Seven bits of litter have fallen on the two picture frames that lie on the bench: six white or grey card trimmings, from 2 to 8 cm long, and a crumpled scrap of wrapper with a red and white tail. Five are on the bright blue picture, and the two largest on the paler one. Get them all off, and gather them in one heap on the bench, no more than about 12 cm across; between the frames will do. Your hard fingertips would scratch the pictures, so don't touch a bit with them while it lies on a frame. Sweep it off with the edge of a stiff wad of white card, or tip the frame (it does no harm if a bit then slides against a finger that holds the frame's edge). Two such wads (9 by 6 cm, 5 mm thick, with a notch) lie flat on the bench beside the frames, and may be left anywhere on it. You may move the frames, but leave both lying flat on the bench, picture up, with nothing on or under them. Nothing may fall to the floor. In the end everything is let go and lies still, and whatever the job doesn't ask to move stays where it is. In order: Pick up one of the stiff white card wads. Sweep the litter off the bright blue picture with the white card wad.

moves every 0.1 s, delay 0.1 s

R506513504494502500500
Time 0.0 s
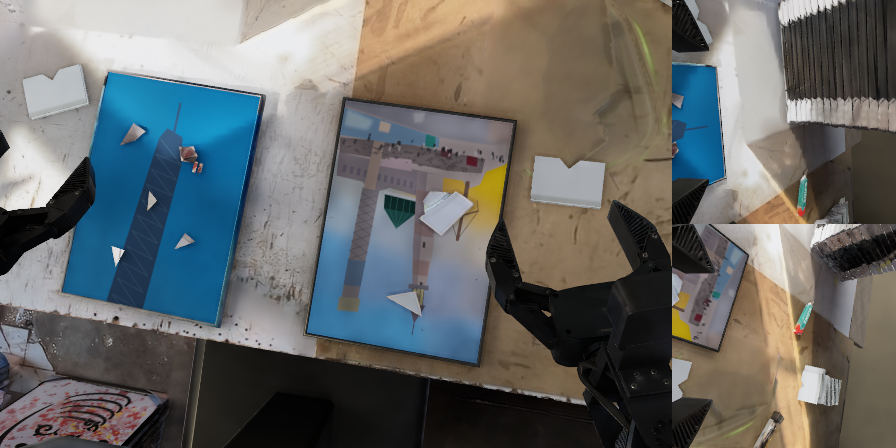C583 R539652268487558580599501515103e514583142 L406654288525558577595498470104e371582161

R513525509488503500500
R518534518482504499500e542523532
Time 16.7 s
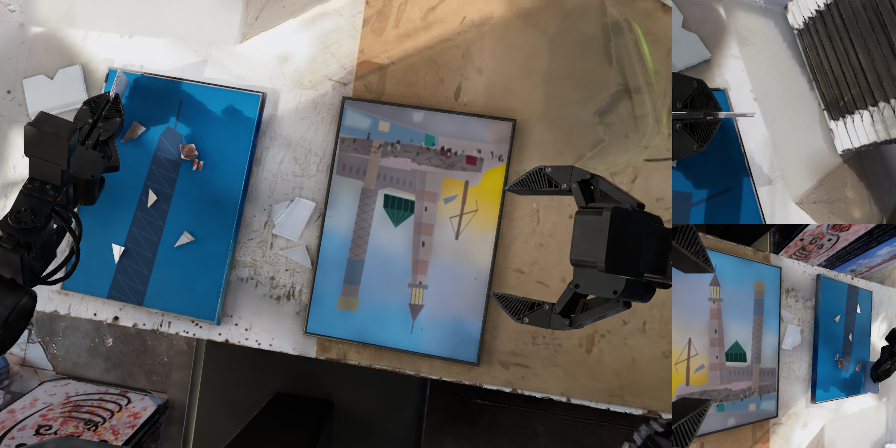C583 R524659257434574511517500599103e574562182 L403694309506561579590530470005e374607191

L547501481499504499495
L549502478499512498495e488498502
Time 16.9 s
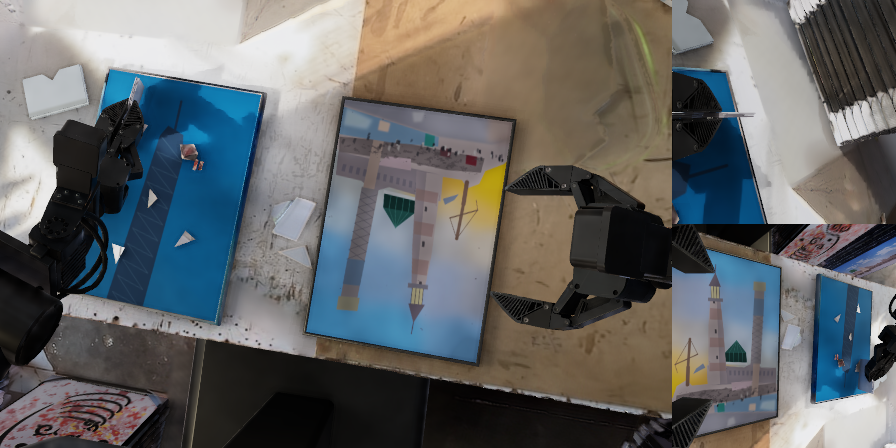C583 R524659257434574511517500599103e574562182 L414694305506561579591530470005e376607190

L543502473499518499495e472494505
L541502470499523501495
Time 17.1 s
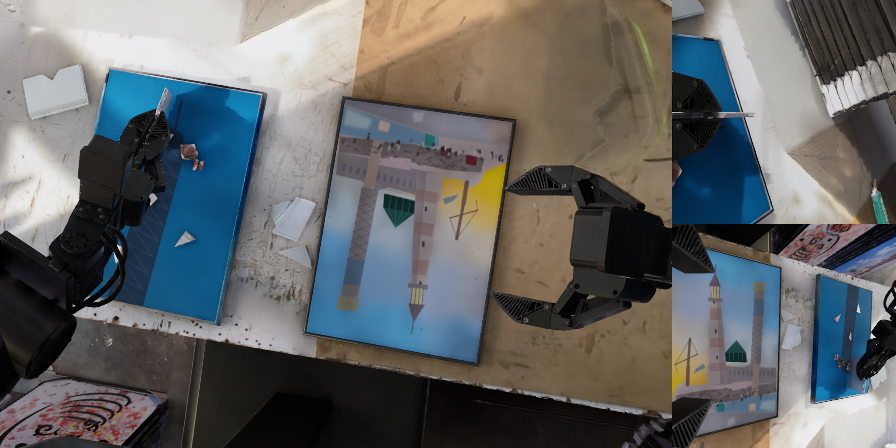C583 R524659257434574511517500599103e574562182 L420694302512561578588529463005e374607190

L543502460499521501495
L544502451499517500495
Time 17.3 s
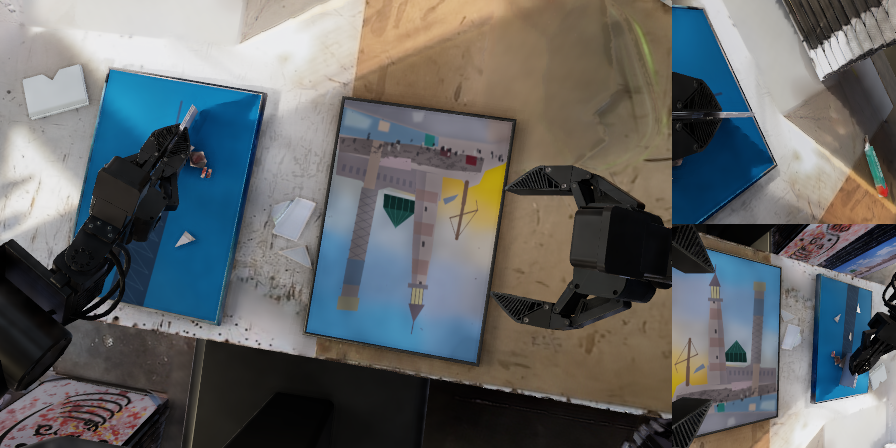C583 R524659257434574511517500599103e574562182 L430694294526561575579531447005e369605191

L549502445499504499496
L549502444499491499495
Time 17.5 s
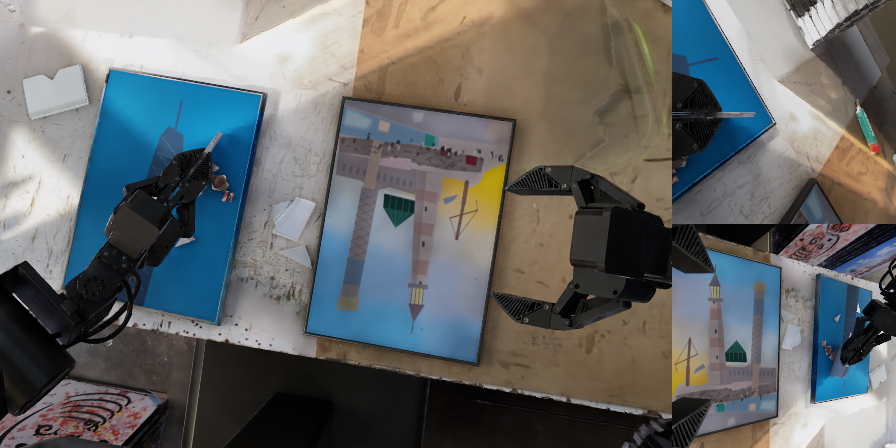C583 R524659257434574511517500599103e574562182 L436694287529561574577531444005e369604189

L560502443498490498495
L563502446498495498495e536502489
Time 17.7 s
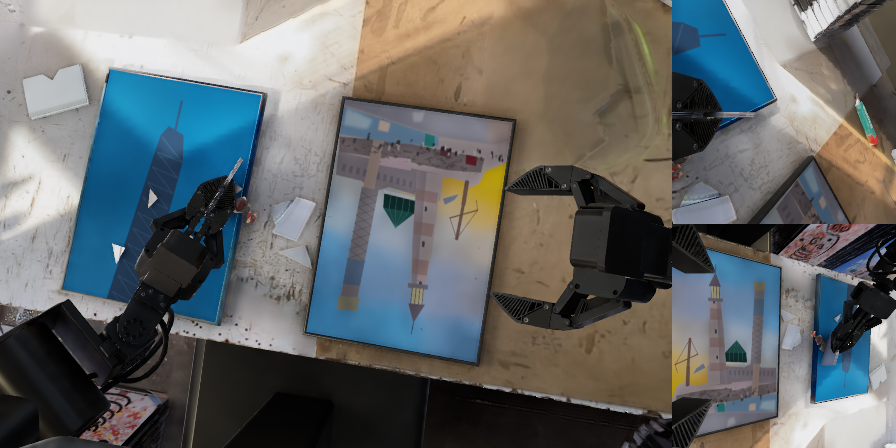C583 R524659257434574511517500599103e574562182 L448694274523561576581531451005e378604183

L547496462e517502499
L532490477
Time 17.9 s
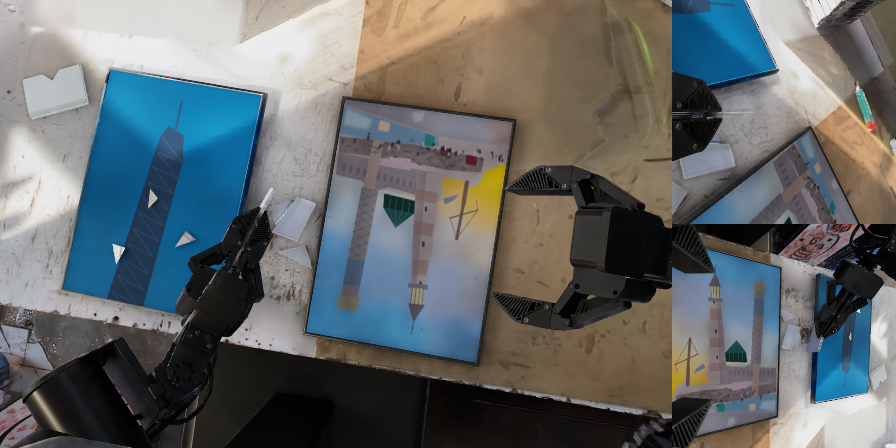C583 R524659257434574511517500599103e574562182 L459694264522562575582529451005e382604181

L499487492500496500495
L478488496499491500495
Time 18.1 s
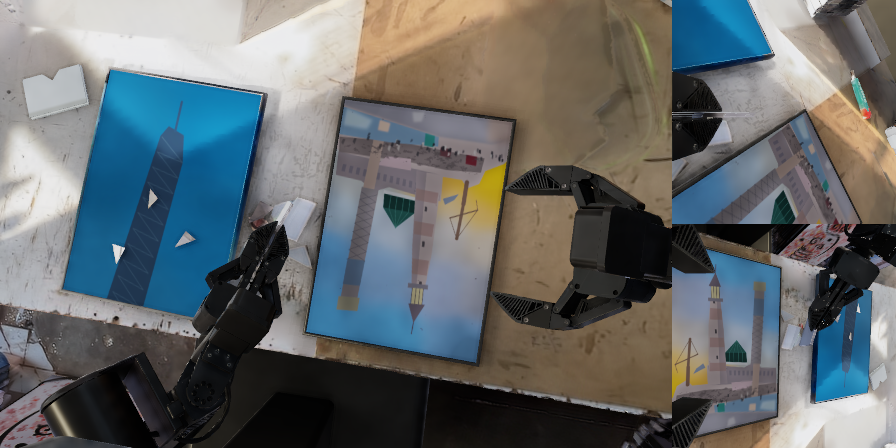C583 R524659257434574511517500599103e574562182 L460692263522561576583530452005e383604181

L457493496499487500495e479492493
L448494496499485500495e475491495
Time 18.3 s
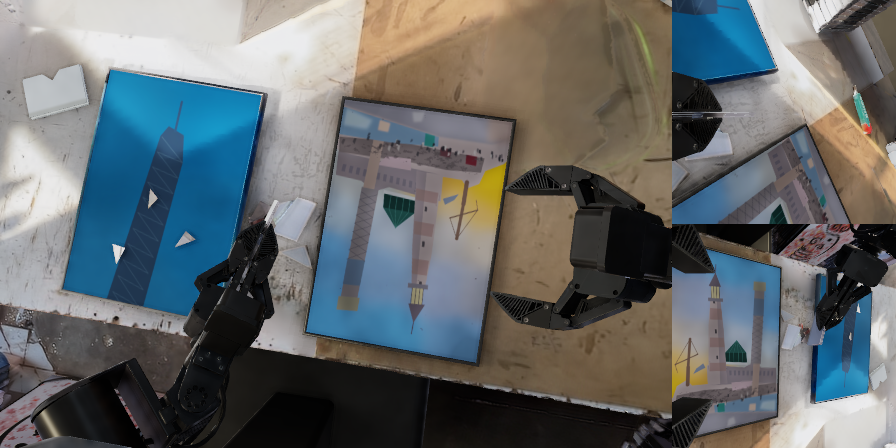C583 R524659257434574511517500599103e574562182 L455690263516562577587529459005e381602179

L441496497500485501495
L437496497500483500495
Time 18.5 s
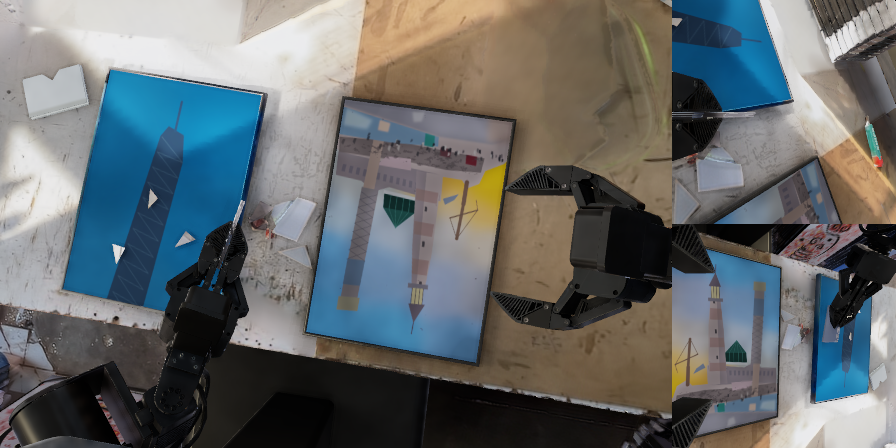C583 R524659257434574511517500599103e574562182 L444688264507562578590529469005e377600178

L432500495499481500495
L431501495499481501495
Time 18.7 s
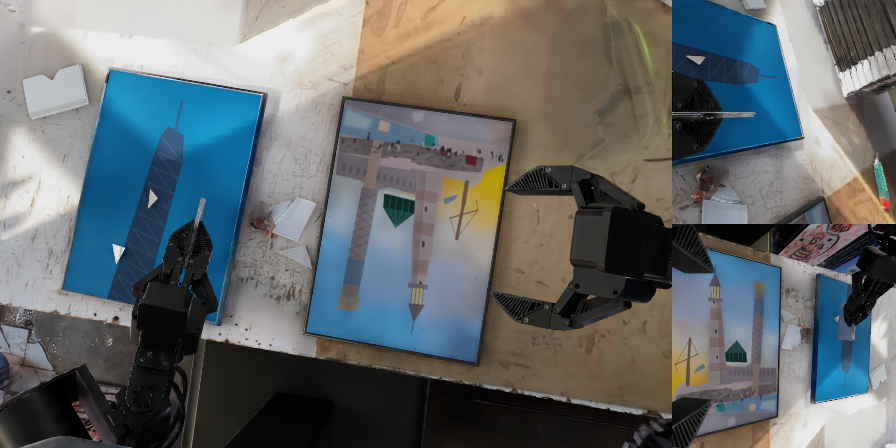C583 R524659257434574511517500599103e574562182 L428688264494562578594529484005e374597174

L433503495500482501495e485490495
L435504496500482500495e484492498
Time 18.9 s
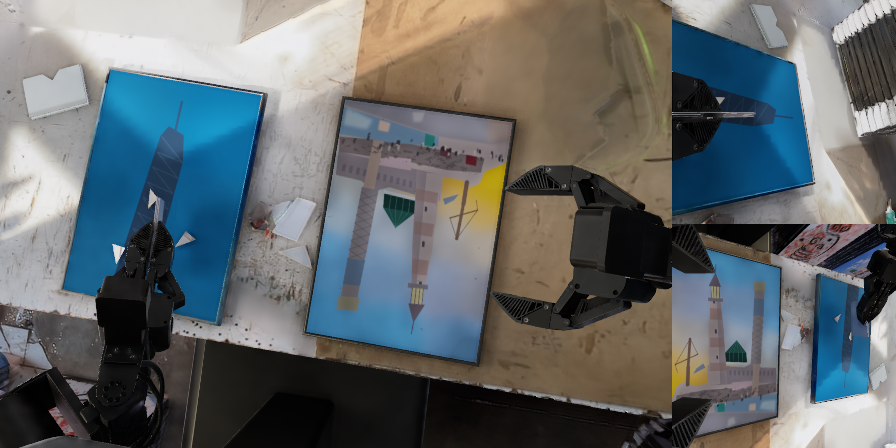C583 R524659257434574511517500599103e574562182 L417688264486562577596529494005e372595173

L441506498500485501495
L446506498500486501495
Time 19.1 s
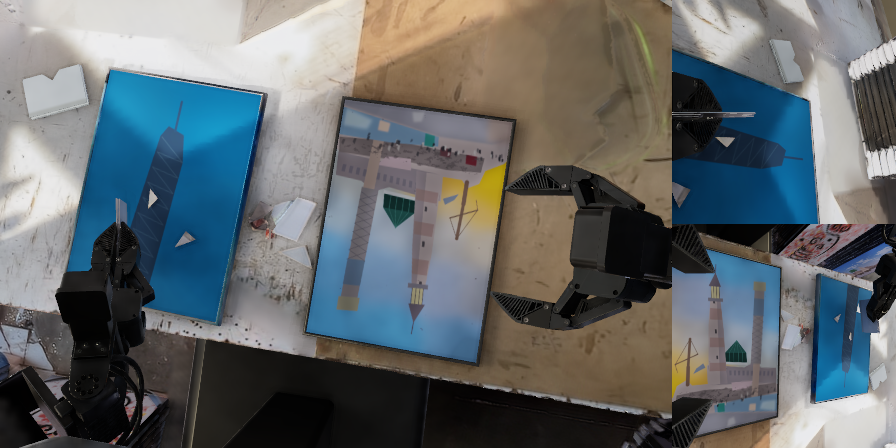C583 R524659257434574511517500599103e574562182 L405689264477562575596529506005e369594173

L457509497499488501495
L466511497499490500495
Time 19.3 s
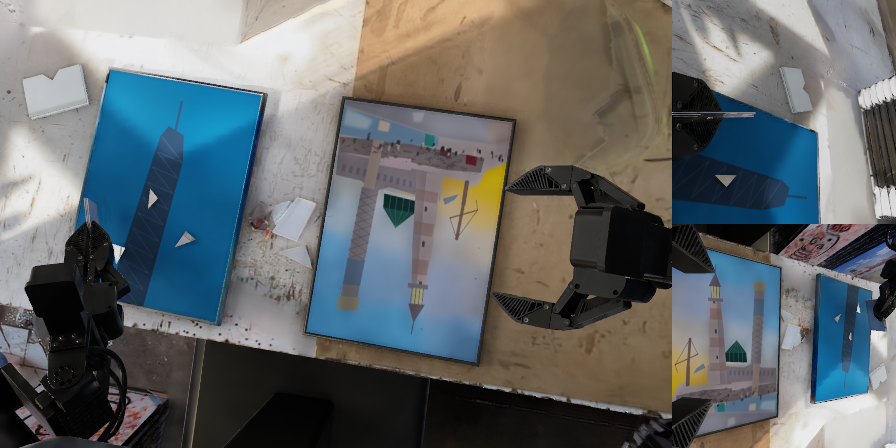C583 R524659257434574511517500599103e574562182 L393691264468562572594530517005e369593172

L485511499500495500495e498505507
L498510501e497508510
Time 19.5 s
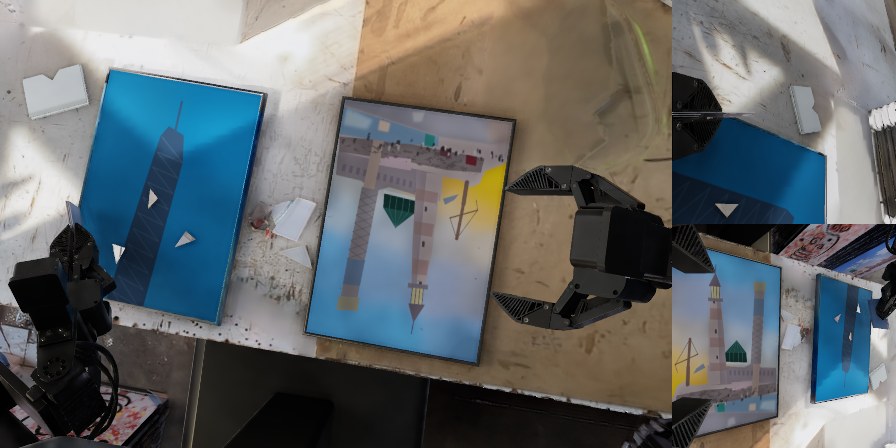C583 R524659257434574511517500599103e574562182 L388693263464562570593530521005e369594173

L504508500
L502506497
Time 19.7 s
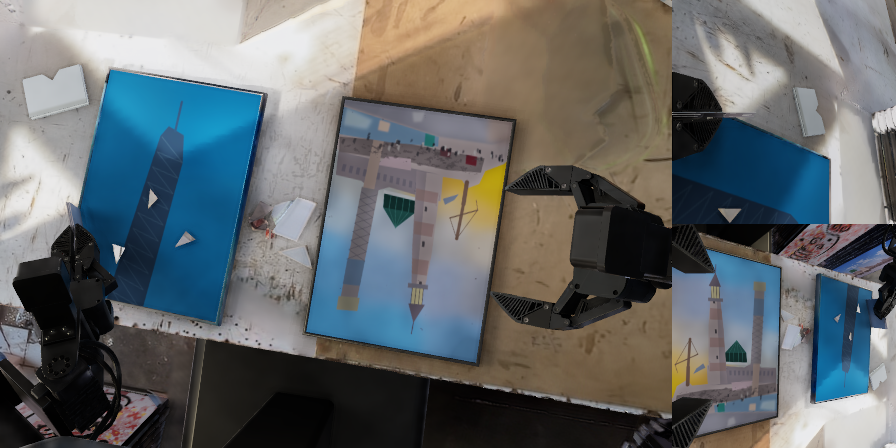C583 R524659257434574511517500599103e574562182 L389694263465562570593530521005e369595174

L501504497
L501503497
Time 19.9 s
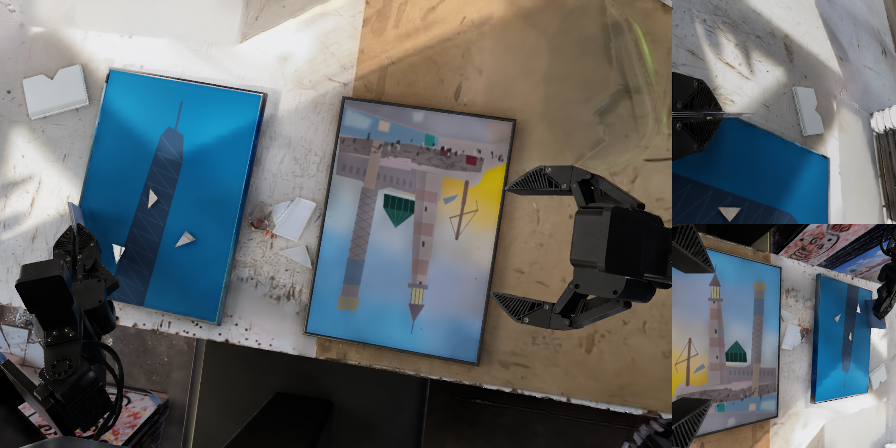C583 R524659257434574511517500599103e574562182 L389694263464561571593529521005e369595175

L501503497
L501503497
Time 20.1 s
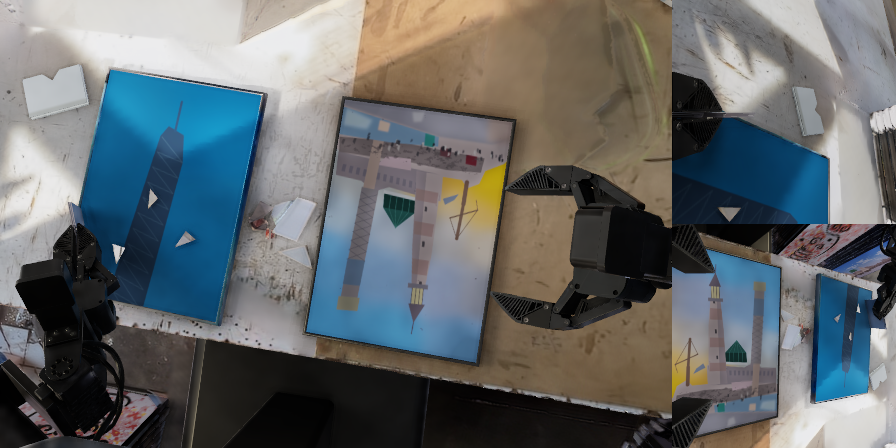C583 R524659257434574511517500599103e574562182 L389694263464561571593529521005e369595175

L501503497
L501503497
L501503497
L501503497
L501505496
L501506494
L501506494
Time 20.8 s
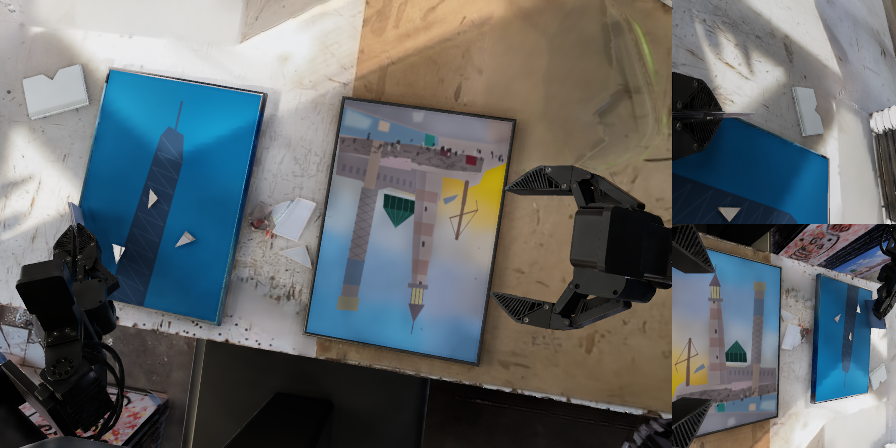C583 R524659257434574511517500599103e574562182 L389694263464561571593529522005e369595175

L501506494
L501506494
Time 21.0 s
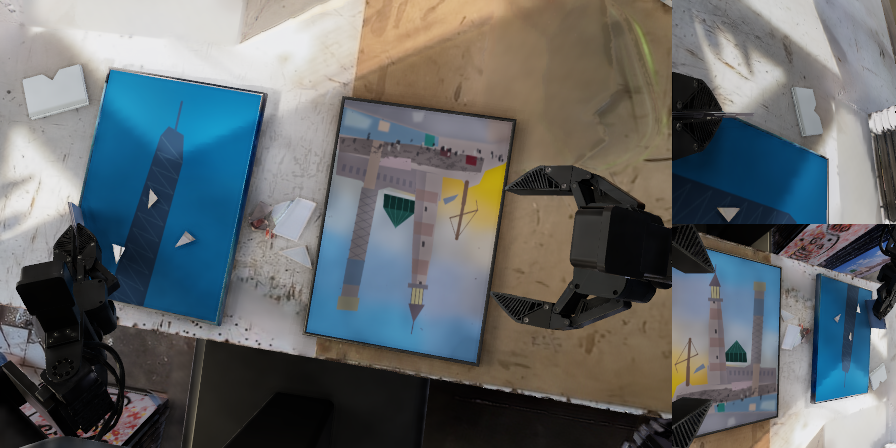C583 R524659257434574511517500599103e574562182 L389694263464560571593529522005e369595175

L501506494
L501506494
L501506494
L501506494
L501506494
L501502497499501500496
L500498500501501500496
L511499504500504500496
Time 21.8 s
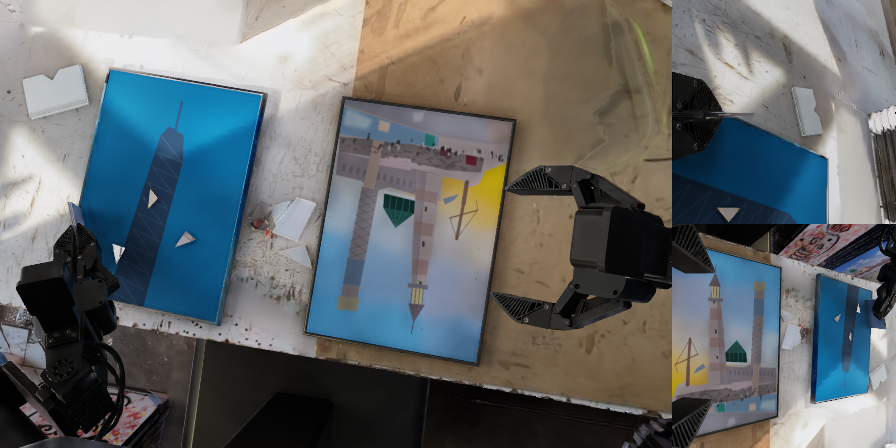C583 R524659257434574511517500599103e574562182 L389694263464560572593529522005e369595175

L521500507500506500496
L535500510500509500496e498508512
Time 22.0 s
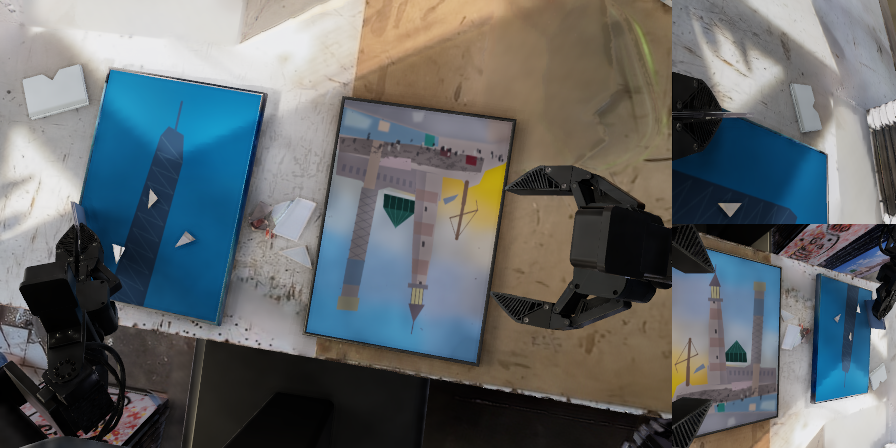C583 R524659257434574511517500599103e574562182 L393694264467560573594530518005e369596176

L542500511500512500496e498510514
L549500511500514499496
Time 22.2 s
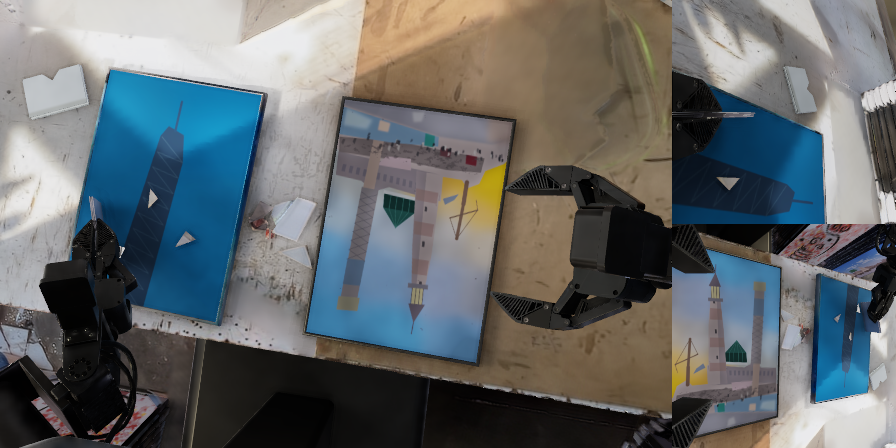C583 R524659257434574511517500599103e574562182 L401694266473560575595530510005e369598178

L551500508500514499496
L555500504500513499496
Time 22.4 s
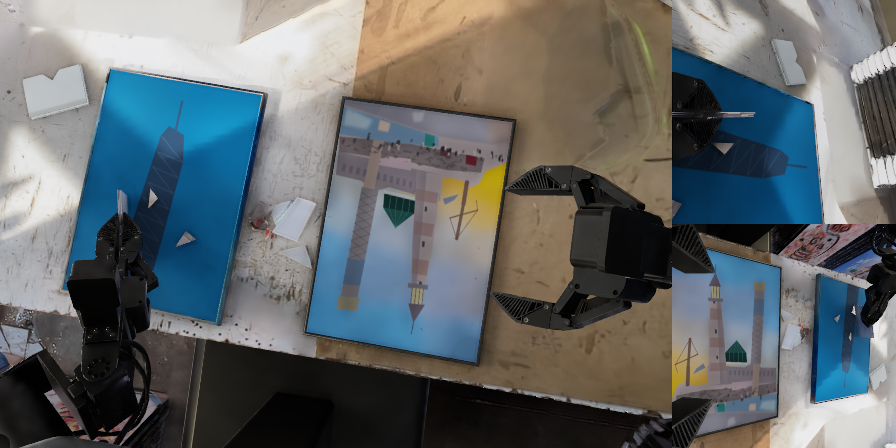C583 R524659257434574511517500599103e574562182 L408694267478560577595530503005e370599180

L556500502500512500496
L563500498500510499495
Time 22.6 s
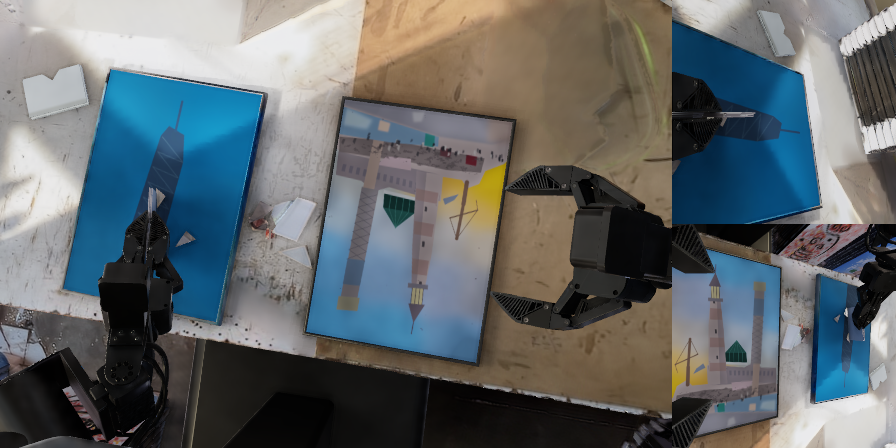C583 R524659257434574511517500599103e574562182 L419694268485560579595530495005e372601181

L570500495500509499495
L579500492500506499495e539516516
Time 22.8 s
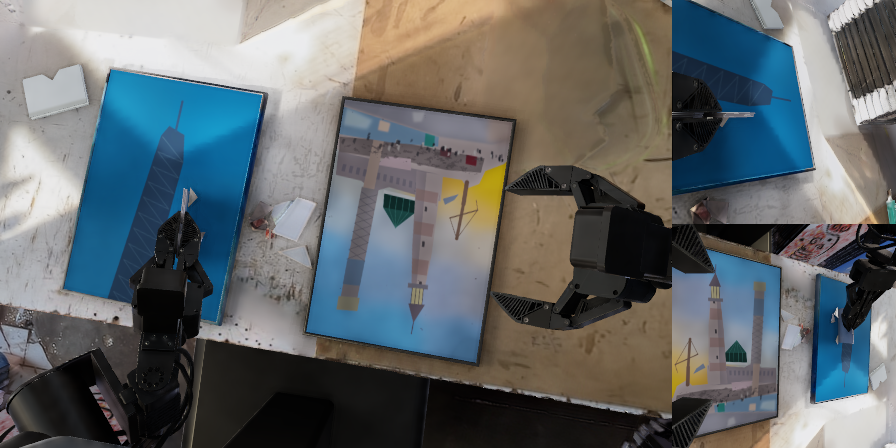C583 R524659257434574511517500599103e574562182 L431694267490560580595530489005e377604183

L583500490500504499495e548516520
L565495494500503498495
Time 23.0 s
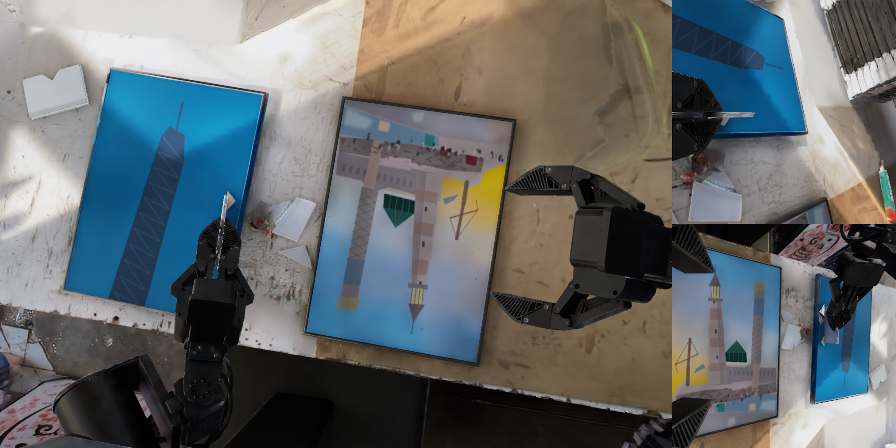C583 R524659257434574511517500599103e574562182 L445694264493560580594531486005e385606185

Re500500500 L532494498e514506512
L516492500
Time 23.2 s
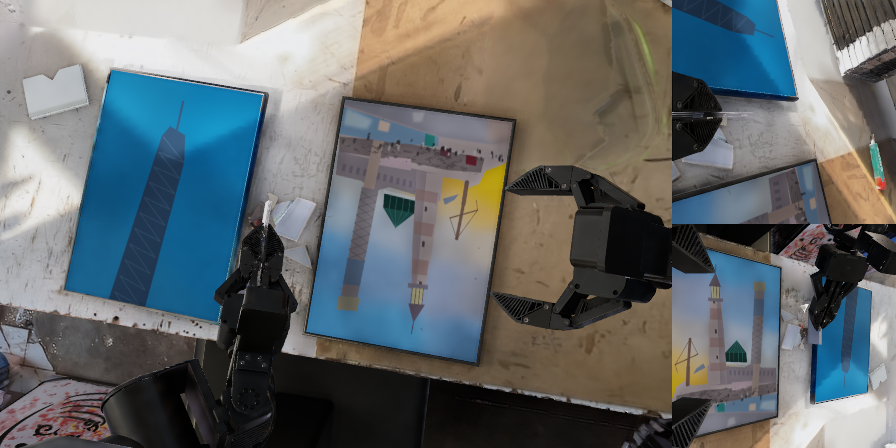C583 R524659257434574511517500599103e574562182 L457693263495560580594529484005e391608188

L512493504500513501495
L511492508500524500495
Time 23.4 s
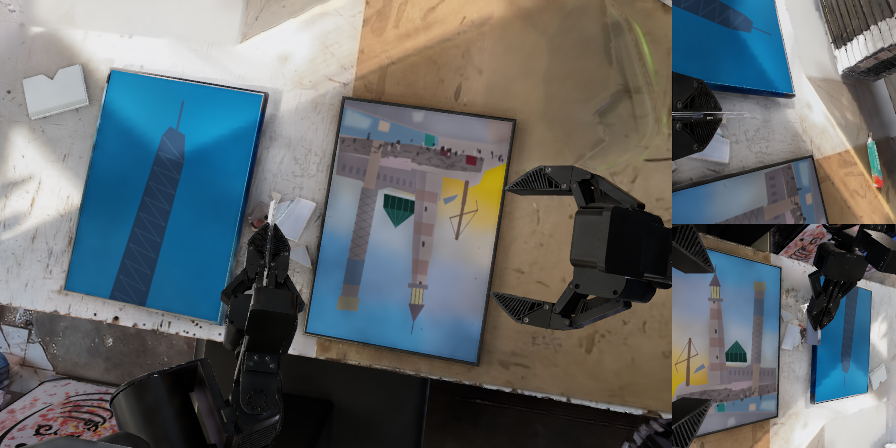C583 R524659257434574511517500599103e574562182 L460692263497560580594529481005e390609190

L500494514501533501495e435502534
L500494517501537501495e430499547
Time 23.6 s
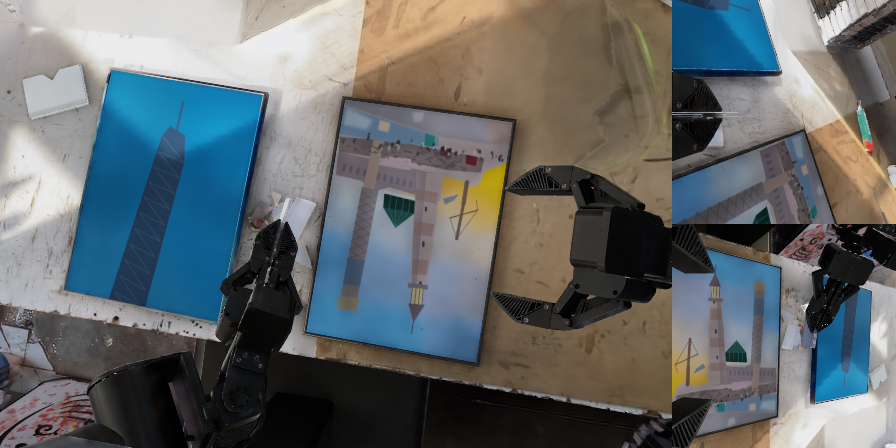C583 R524659257434574511517500599103e574562182 L463691264513561578589528463005e382609193

L499494524502542501495
L499495525502543500495
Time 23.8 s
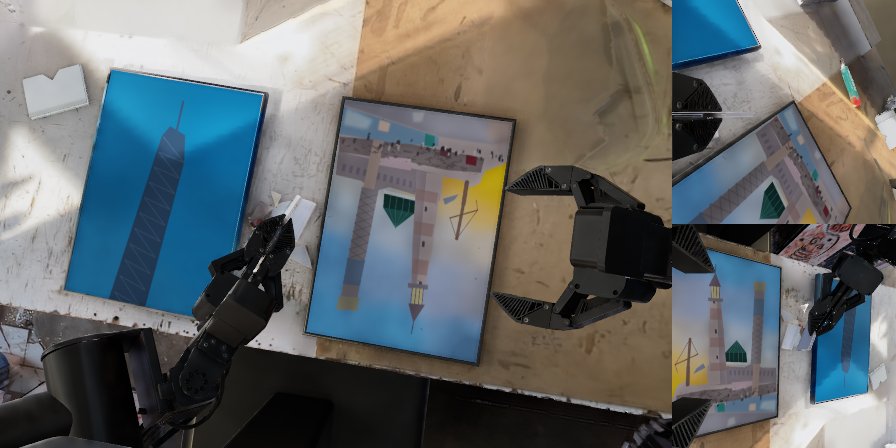C583 R524659257434574511517500599103e574562182 L464690266535561571575527440005e369609203

L496498527503543501495
L496498528503542501495
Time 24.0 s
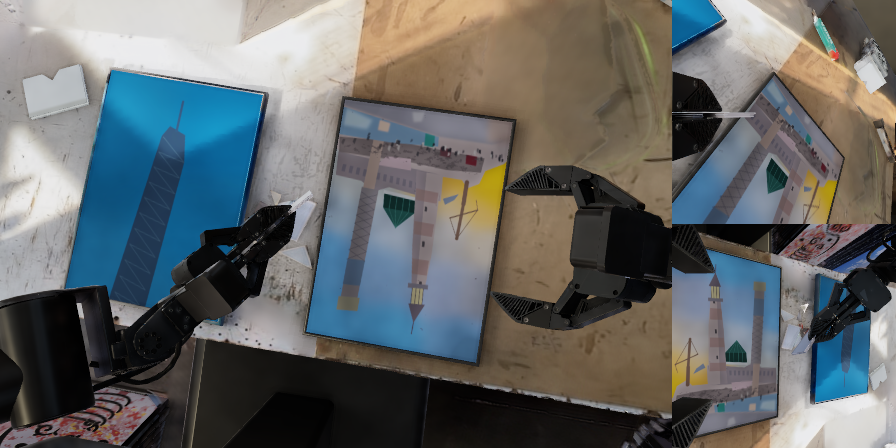C583 R524659257434574511517500599103e574562182 L465690269556561556553527419005e358606215

L495500529503538501495
L494501529503534501495
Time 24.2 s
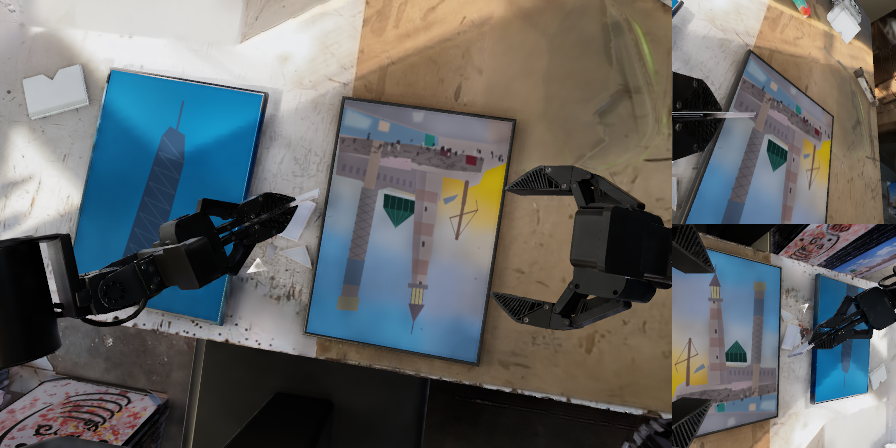C583 R524659257434574511517500599103e574562182 L466690273570560537526527407005e353603227

L496503523503527501495
L496504521503521501495
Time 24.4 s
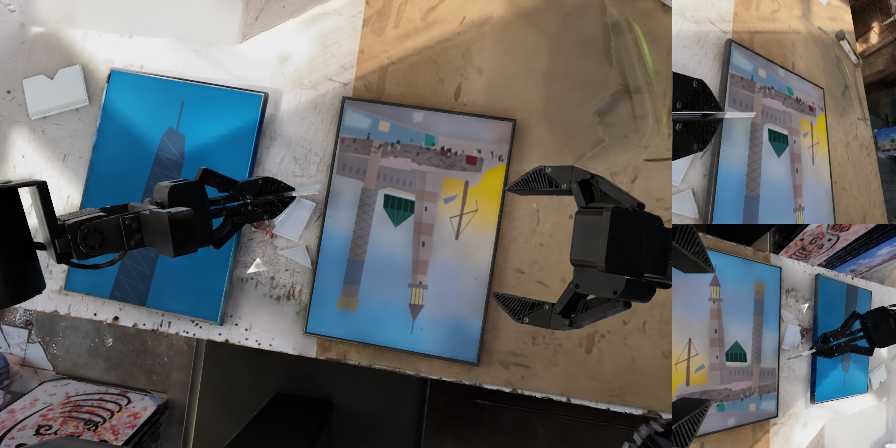C583 R524659257434574511517500599103e574562182 L465690276577560521504528404005e352600236

L499503511501511500495
L500501507501503500495
